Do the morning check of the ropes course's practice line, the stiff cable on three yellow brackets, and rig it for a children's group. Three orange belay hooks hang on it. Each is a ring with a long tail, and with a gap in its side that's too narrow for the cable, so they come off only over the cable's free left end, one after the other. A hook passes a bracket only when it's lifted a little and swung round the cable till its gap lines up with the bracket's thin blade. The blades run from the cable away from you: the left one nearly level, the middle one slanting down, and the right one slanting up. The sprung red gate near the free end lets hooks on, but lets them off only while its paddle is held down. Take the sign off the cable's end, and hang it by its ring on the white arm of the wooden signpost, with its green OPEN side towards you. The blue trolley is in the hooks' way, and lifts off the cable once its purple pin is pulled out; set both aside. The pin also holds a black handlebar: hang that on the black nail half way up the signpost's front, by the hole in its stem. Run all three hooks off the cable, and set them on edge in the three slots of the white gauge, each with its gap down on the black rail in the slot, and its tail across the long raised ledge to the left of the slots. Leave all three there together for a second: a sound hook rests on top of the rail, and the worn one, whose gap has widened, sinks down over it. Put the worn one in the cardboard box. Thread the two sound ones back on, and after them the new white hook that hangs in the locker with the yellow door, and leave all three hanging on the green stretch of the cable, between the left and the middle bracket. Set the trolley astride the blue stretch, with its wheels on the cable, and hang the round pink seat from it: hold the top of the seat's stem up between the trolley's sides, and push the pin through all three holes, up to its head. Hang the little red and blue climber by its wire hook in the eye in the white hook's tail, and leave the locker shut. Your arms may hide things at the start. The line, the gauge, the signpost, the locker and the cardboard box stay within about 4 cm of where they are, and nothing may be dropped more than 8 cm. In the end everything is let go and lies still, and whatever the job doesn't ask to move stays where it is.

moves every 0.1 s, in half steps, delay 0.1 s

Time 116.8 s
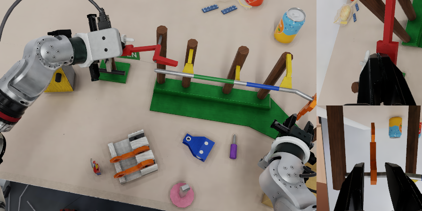C562 R571627314555537575419500559025e558586244 L481617353565554553515560421000e425603291

R518512525
R524512527
R524508523
R519504514
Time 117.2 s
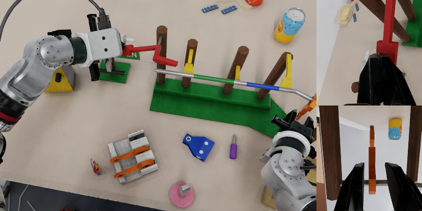C562 R574629319554537575419501558025e557587247 L481617353565554553515560421000e425603291

R515504513
R515504511
R511506512
R513506512
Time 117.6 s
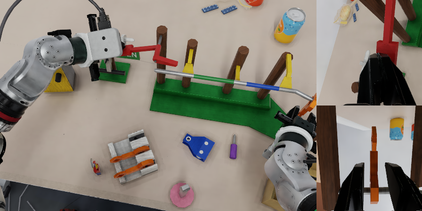C562 R576630321554537575419501558025e557588250 L481617353565554553515560421000e425603291

R513504512
R512504510
R509500504
R506500501
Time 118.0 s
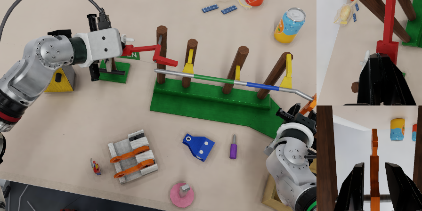C562 R577631323554537575419501558025e557589251 L481617353565554553515560421000e425603291

R504498499
R504498499
R504498499
R504498499
R504498499
hold
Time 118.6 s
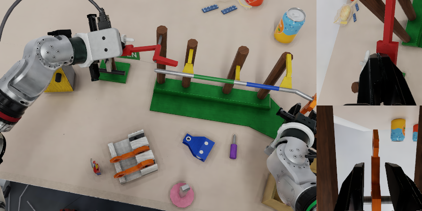C562 R577631323554537575419501558025e557589251 L481617353565554553515560421000e425603291

hold
R502498500500500500475
R502498500500500500475
R495496505505512497487
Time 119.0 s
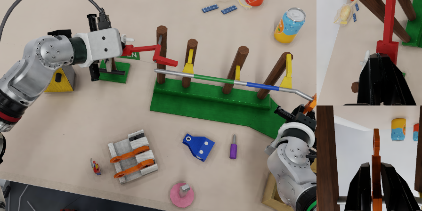C562 R578631323554537575419501558009e556589252 L481617353565554553515560421000e425603291

R490494508509524496492
R485492514517534494492
R487494513519538494492
R489494515525536491492
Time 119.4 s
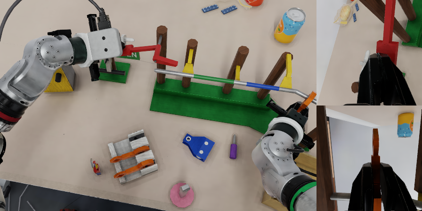C562 R574630326570528566432498573009e553593260 L481617353565554553515560421000e425603291

R493494514526534488492
R498492511531520483492
R502492510534508478492
R506492507535502474492
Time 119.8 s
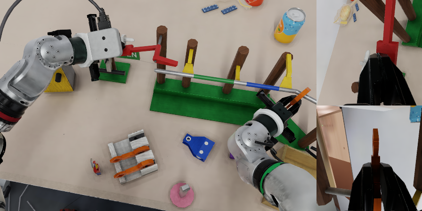C562 R574629328579509561440489579009e547601267 L481617353565554553515560421000e425603291

R504494507535502472492
R500494508533496474492
R494496510528490478492
R488498511517478486492
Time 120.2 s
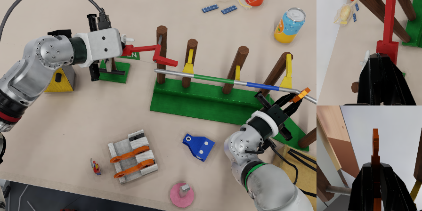C562 R574628330577486562436482575009e545609268 L481617353565554553515560421000e425603291

R480502513507466492492
R474504512499458496492
R472504510498454498492
R468504511498454498492
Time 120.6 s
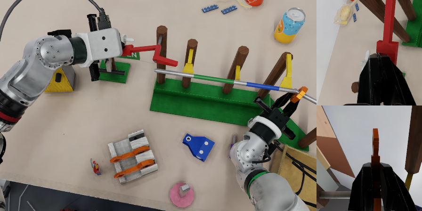C562 R572628331563484576423482561009e547612266 L481617353565554553515560421000e425603291

R467504509498454500492
R467506509500468500492
R473506506498484500492
R472506504498492500492
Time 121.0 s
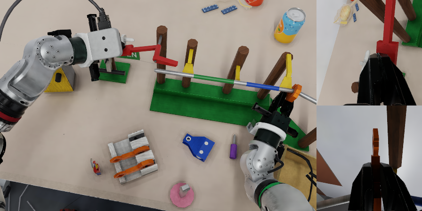C562 R569628332549483586413482546009e549611263 L481617353565554553515560421000e425603291

R468508505498492500492
R464506506500492498492
R468508505498494500492
R480508502
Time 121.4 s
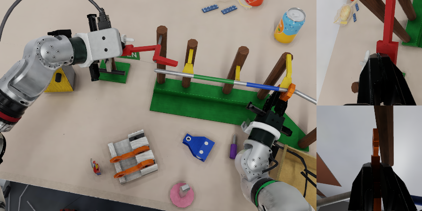C562 R565627332548483586413482545009e549611264 L481617353565554553515560421000e425603291

R484508501
R488508503
R490508502
R490508502
